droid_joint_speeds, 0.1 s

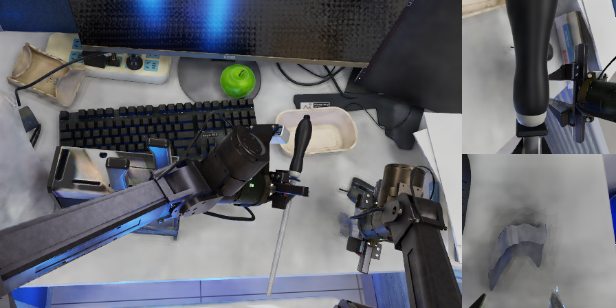R joints -18 62 38 -52 -1 92, 196 -360 74, 18 -6 -98, -92 33 -19, 41. L joints -61 110 93 -21 14 -47, 230 -195 207, 14 -79 -60, -40 -60 70, 10. Camera -5 4 870, 41 -14 -90, -7 -99 12

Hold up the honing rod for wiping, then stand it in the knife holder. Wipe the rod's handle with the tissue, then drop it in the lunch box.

[-0.03, 0.01, 0.00, 0.00, 0.01, -0.02, 0.52, 0.00, 0.00, 0.00, 0.00, 0.00, 0.00, 1.00]
